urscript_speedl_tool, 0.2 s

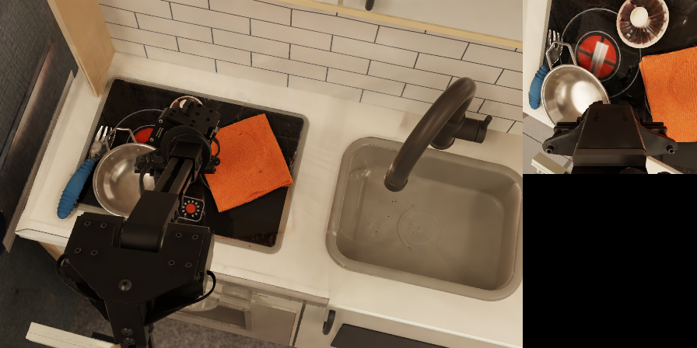R -114 841 330, -31 95 -3, 95 31 11, 17. Camera 872, 0 93 37, 100 0 0

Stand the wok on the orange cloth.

speedl(in_tool([0.000, -0.001, -0.002, 0.01, 0.01, 0.02]), a=5)
rq_move(255)
